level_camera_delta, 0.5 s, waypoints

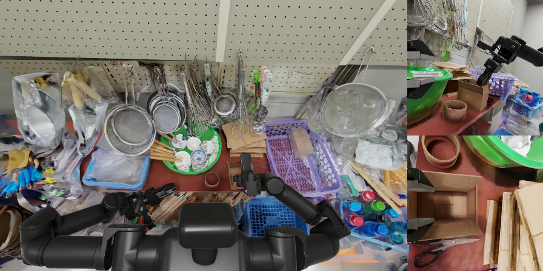R 203 1048 339, -4 91 42, 100 0 8, 41. L -139 984 266, 89 3 46, 5 99 -16, 27. Camera 1172, 1 87 49, 100 -1 0

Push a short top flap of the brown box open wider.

R504506465500500500499 L500500500500500500499
